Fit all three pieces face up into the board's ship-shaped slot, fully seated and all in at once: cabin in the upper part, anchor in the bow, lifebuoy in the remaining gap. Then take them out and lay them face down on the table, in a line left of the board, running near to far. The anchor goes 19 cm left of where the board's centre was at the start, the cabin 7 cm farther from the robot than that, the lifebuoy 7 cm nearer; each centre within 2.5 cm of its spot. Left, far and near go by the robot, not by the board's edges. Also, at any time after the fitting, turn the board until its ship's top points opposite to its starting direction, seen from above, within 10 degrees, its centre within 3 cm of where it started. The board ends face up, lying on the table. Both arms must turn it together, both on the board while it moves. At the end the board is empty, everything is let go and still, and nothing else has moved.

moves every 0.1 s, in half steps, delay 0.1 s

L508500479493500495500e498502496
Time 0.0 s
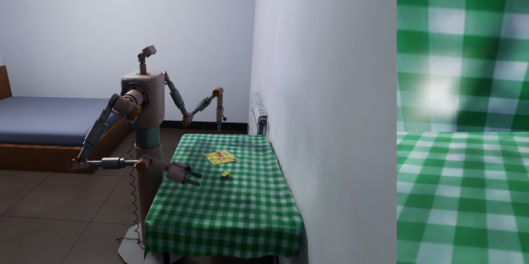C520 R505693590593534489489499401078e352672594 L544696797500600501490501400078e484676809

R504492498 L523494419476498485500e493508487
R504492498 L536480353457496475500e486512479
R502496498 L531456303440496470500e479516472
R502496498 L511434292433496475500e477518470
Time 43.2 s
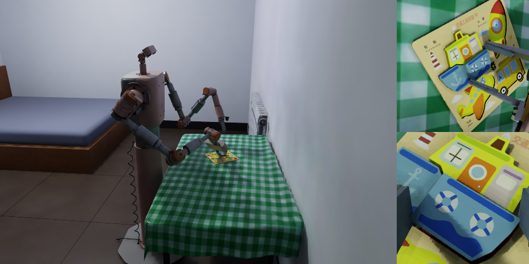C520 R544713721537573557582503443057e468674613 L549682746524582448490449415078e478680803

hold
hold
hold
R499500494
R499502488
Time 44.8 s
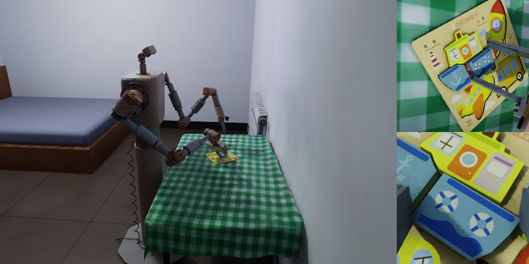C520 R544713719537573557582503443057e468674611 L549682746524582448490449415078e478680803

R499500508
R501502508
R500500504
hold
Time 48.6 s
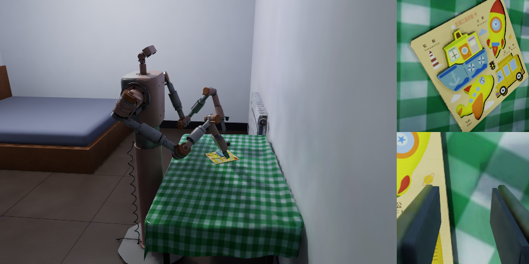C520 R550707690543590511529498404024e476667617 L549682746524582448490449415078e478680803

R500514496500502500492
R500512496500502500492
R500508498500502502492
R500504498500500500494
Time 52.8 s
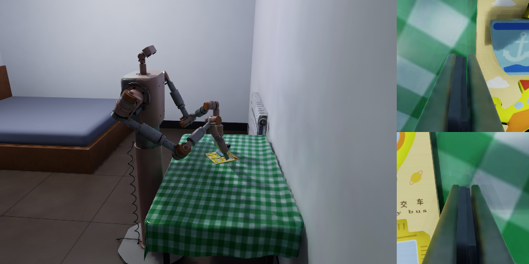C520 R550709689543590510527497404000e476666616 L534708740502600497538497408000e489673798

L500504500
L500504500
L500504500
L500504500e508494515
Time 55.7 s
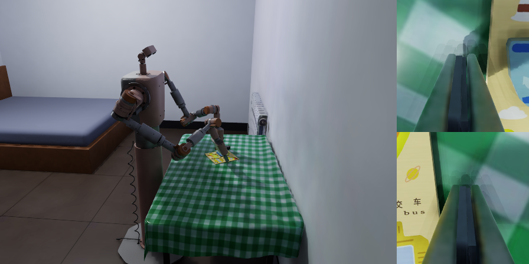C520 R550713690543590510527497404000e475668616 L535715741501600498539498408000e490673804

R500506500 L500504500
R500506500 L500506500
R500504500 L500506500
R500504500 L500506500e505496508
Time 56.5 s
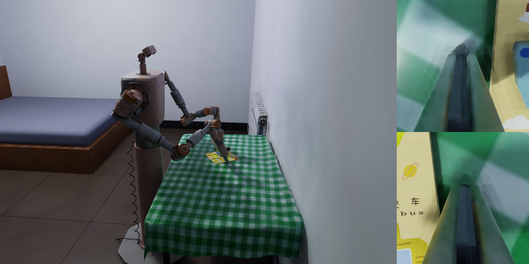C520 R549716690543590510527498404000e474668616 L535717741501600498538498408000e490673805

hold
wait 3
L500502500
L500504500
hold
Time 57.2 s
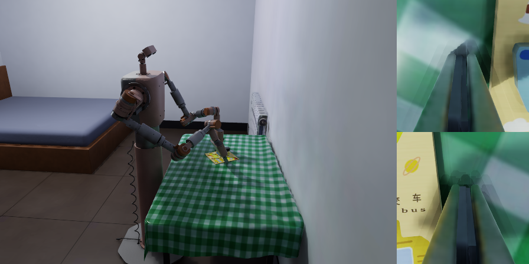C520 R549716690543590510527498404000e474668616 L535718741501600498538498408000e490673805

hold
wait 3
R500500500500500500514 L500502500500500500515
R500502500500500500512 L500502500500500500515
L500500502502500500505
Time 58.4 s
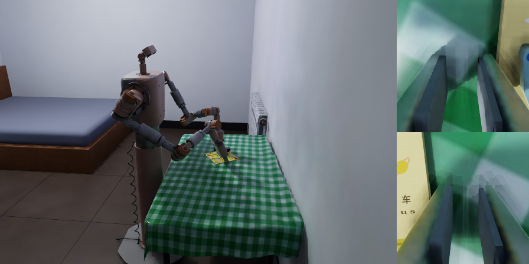C520 R549716689542590507523497403013e475668616 L535718741500600499535499406015e491672805

R479496492497520512500 L519496494500520498500
R477496494499522512505 L521496494500522498506
R473496495500526514505 L523496491500528500506
R480498498499520512500 L519496492500520500500
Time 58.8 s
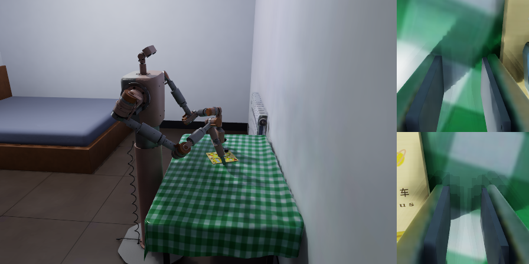C520 R544716686533594499505497400017e475667621 L540718741501600499518499402021e495669806

R478498500500520514500 L519496490500520498500
R472498499502526516500 L523496487500528498500
R480498500501520512500 L519498488500520500500
R480498500501522512500 L519498488500520500500e508492485
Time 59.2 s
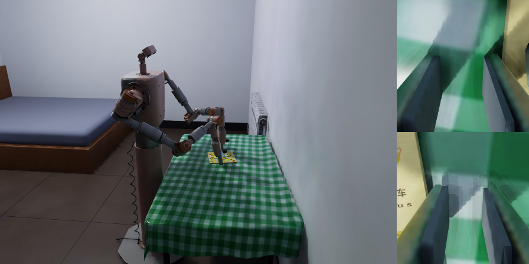C520 R539716685523597494490496401017e475665626 L545718740501600500503500400021e499665805

R474500501504528514500 L520498484500528500500e510490483
R480498502503520510500e506492503 L516498484498520500500
R480498504505516511500e510490499 L518498484498520498500
R476500503506518515500 L520498482500528498500
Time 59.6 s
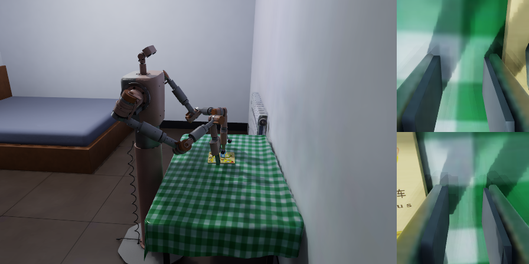C520 R534716685513599493474496404017e476664628 L549718738501600500485500401021e501662802

R482500502503514512500 L514498482500520500500
R485500506505510510500 L514498482500518500500
R479500506507512513500 L518500480500526500500
R483500506505510511500 L514500480498522500500e504494479
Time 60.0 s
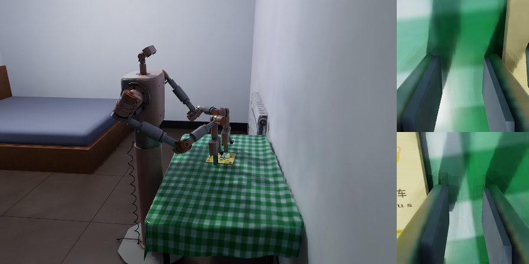C520 R530716685503600495464496407017e476664629 L553718735502600500468501405021e504660800

R483500506505510510500 L514498478498520498500e500500480
R479498506505516510500e501500494 L515498476498522496500
R483498506505514508500e505498491 L512498479498516496500
R485498506505510506500 L512500479498516496500
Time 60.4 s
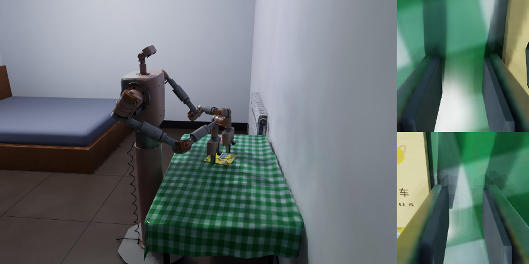C520 R525716686496600498455496411017e476664629 L556718732504600499455501411021e505658797

R481500508505514508500 L513500474498520496500
R483498508505512508500 L512498477496516496500
R485498510507514507500 L510498477496518496500
R483498512507520507500 L511498473496520496500e498500482
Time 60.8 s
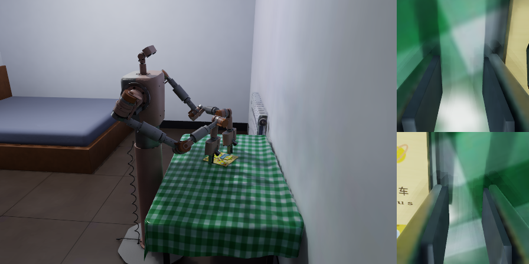C520 R522716687491600501447496416017e475665628 L559717728506600496443501418021e506656795

R485500510507518505500e499504490 L512498477498516496500e498502480
R487500511507518505500e500502486 L507500475498514496500
R491500509507518505500 L506500477498516498500
R491498509506518503500 L506500477496516498500
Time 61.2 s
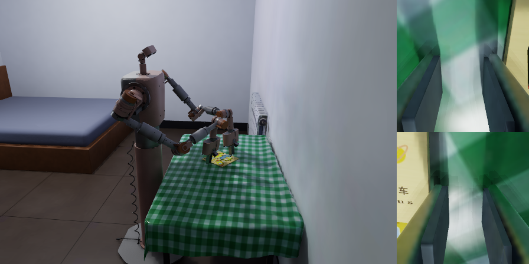C520 R518716689487599507435497424017e474666628 L561717723508599494433501426021e506656793

R493498509504514504500 L504498479496512498500
R493498509504512504500 L504498481498510498500
R495500509504512504500e502502486 L502500482498510498500
R495500509504512502500e504500481 L502500482498510498500
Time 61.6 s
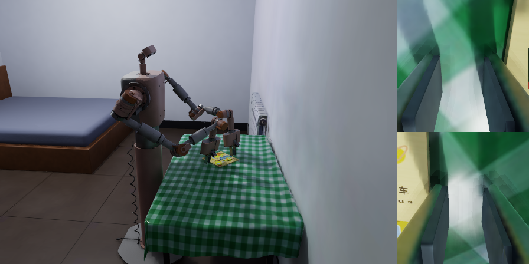C520 R516716691484598512427497432017e473667627 L563717720510599492427501432021e507655791

R499498506504510500500 L500500484498510498500
R498500504504508502500 L500500486498508500500e495504489
R497500506504510502500 L500498486498506500500e495504489
R498500504502506500500 L499498488498504500500
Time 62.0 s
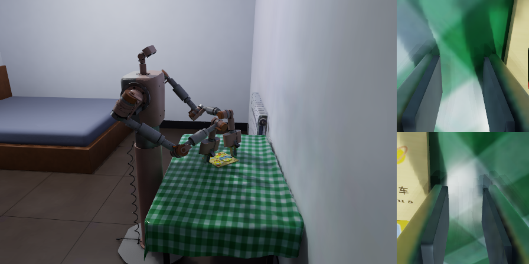C520 R515716692484598515422497437017e473668625 L564717718510599490423502437021e507654790

R498498504502504500500e508496485 L497500490498506500500
R500498504504506502500e510496483 L499500490498506500500
R502500504502506500500 L499500488498506500500
R502500504502506500500 L497500488498506500500
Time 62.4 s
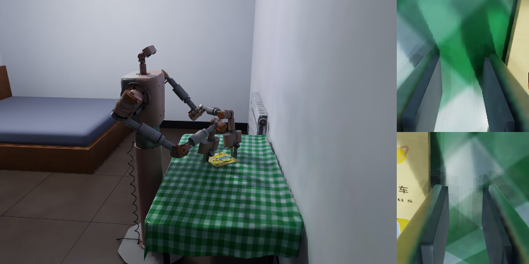C520 R514716693484597517420497441017e473668624 L564717716510599489420501440021e507654789

R500500504502504500500 L497500490
R500500504502504500500 L497500490498504500500
R500500504502504500500e508496485 L497500490498506500500
R500498504502504500500e510494483 L497500490
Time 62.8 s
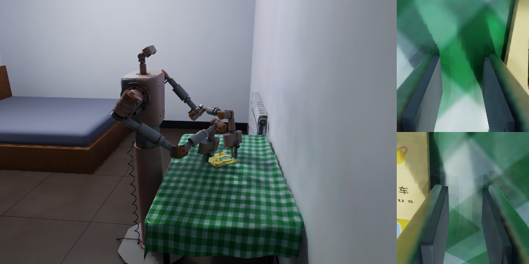C520 R513716694484597519418497443017e473668623 L564717715510599488418502443021e507654789

R502498502502504500500 L497500492498504500500
L497500492
R502500504502504500500 L497500492498504500500
R500500504502506500500 L499500490498506500500
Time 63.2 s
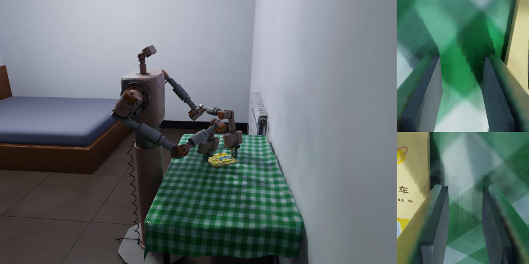C520 R513716694484597520416497445017e473668621 L565717714510599487416502445021e507654788

R500500504 L497500490
R502500504502504500500e506496485 L497498490500504500500
R502498504e508494483 L497500492
R504500500502502498500 L497500494
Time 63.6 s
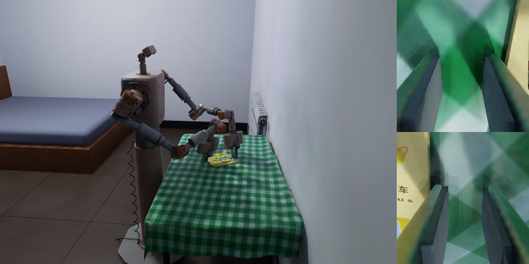C520 R513716695484596521415497448017e473668620 L565717713510599487415502448021e507653788

R502500502 L496500496
L496500496
L496500496
L496500496
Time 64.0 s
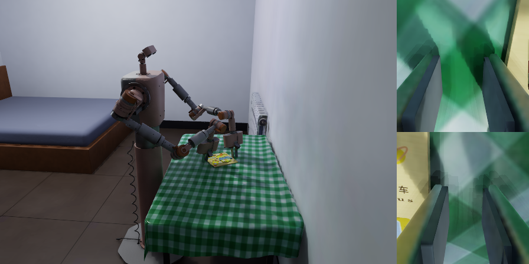C520 R513716695484596522414498448017e473669619 L565717713510599487415502448021e508653788

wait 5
R494502497 L506494499498500502500
R485504492500502500500 L512490503
R483504490 L516488502498502502500
R487502493 L512490503
R490490497 L506484503
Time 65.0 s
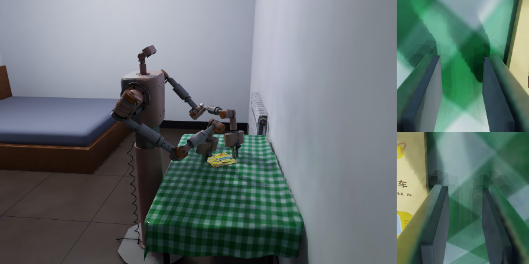C520 R512716694486596523414500449017e473669618 L566715712508599485414499449021e509651787

R492478497e513490489 L504474504
R494472497e517486488 L506470503
R496472496 L506470503
R494472497 L504470504
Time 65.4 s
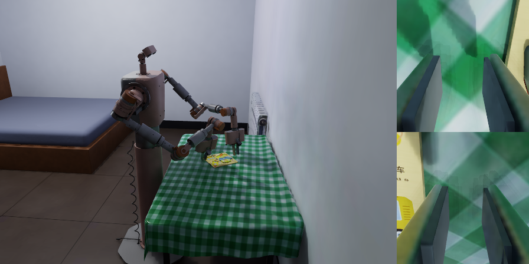C520 R511711694486596523414499449017e474668617 L567710712508599485414499449021e510649787

R492472497 L504470504
R494482499 L504478502
R496492498 L502490502
R496500498
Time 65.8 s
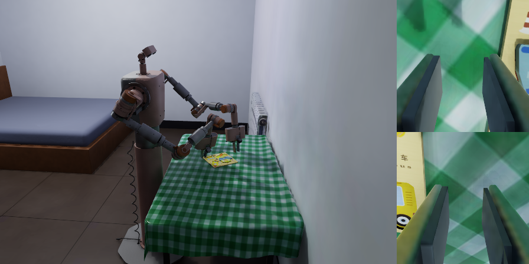C520 R510707693486596523414499449017e475667616 L567706712508598485414499449021e511648787

hold
hold
R498500496
hold
hold
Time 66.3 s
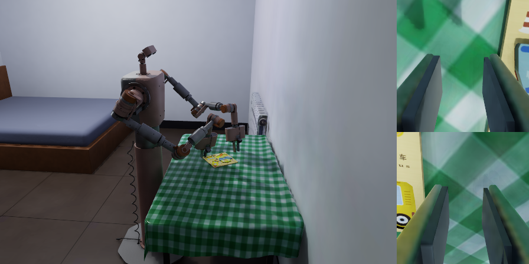C520 R510707693486596522414499449017e475667616 L567706712508598485414499449021e511648787

hold
R512498499498488496533 L497498506502496500539
R524498495495476492533 L494496515502492502539
R526498495495478492514 L494498515502492502519
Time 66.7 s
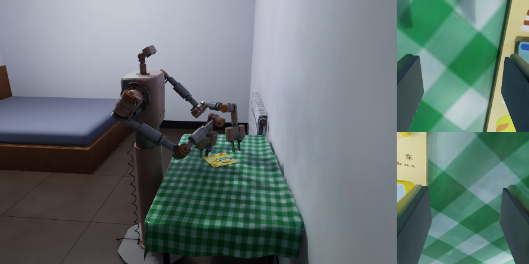C520 R512706693487597520419501442051e477665617 L567705714508599486415499447060e511648788

R526498495493478493500 L494498517502492502500
R528498495493476493500 L492498517502492502500
R524496497493478493500 L494498517502492502500
R526496495493478493500 L494498517502492502500
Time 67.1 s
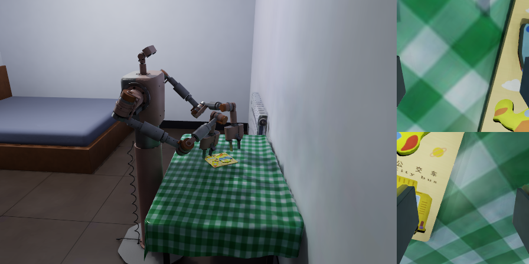C520 R518706692489598514430502429051e482660618 L565705717508599488419499441060e511649790

R528496495493474493500 L494496517502492502500
R526498495495478492500 L494496515502492502500
R526498497495478492500e506488517 L494498515502492502500
R528498495493474491500e506488521 L492498517502492504500
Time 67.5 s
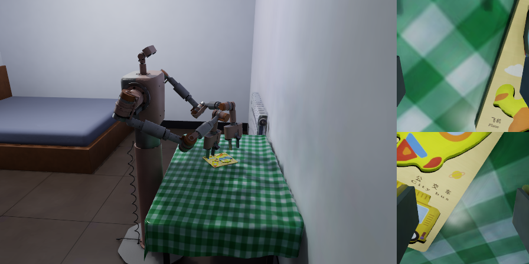C520 R523706691492599508445502417051e485655620 L564704720507599490423499436060e510650791

R524496497493478493500 L494498517502492502500
R526496499495478490500 L496498515502494502500
R528496503495476489500 L495498513502494502500
R527498503495478489500 L495498509
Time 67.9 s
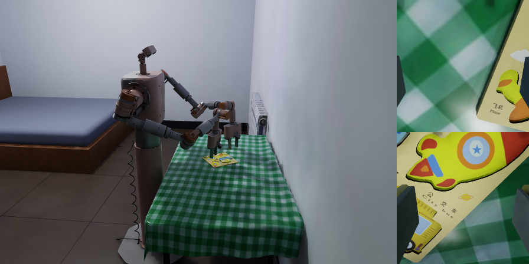C520 R528705691498600503460502408051e486653623 L563704724506600492427499432060e510650792

R527498505497478488500e496502515 L495498509502496502500
R529498505496478486500e492508517 L495498511502494502500
R523496508499482488500 L497498508
R519498512498482486500 L497498508500496500500
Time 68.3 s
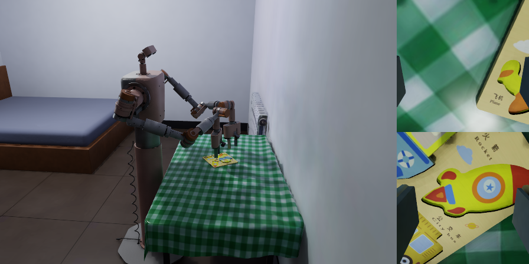C520 R534704691506600501476503403051e487652624 L562703725505600493429499430060e510650793

R524498513498480484500 L495498513502492502500
R524498513498480484500 L494498515502492502500e503496512
R526496515500480482500e487516509 L494498515502494502500e504496514
R524496515500480482500e483522510 L494498517502494502500
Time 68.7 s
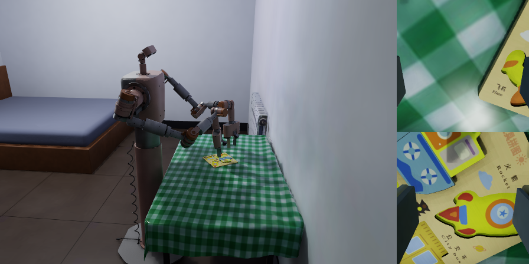C520 R540704694519598501491503400051e486652624 L560703728504600495433499426060e510651795

R522498518502482484500 L494496517502492502500
R522498520500480484500 L494496517502492502500
R524498517500480482500 L494498515502492502500
R524498515500482482500e484520502 L492498515502492504500
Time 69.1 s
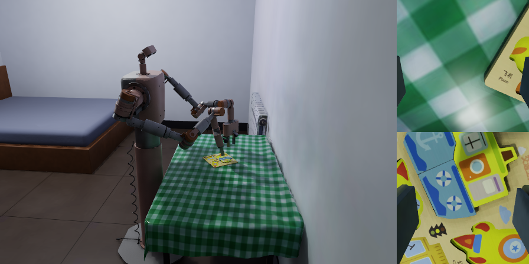C520 R544703699530595506507505400051e484655625 L559702732504600497437500422060e510651797

R524498515500482484500e480524504 L490496517502490504500
R522500518502482484500 L488496517502486502500
R522498518502480482500 L488496519502486502500
R518498516500482486500 L484494518502484502500
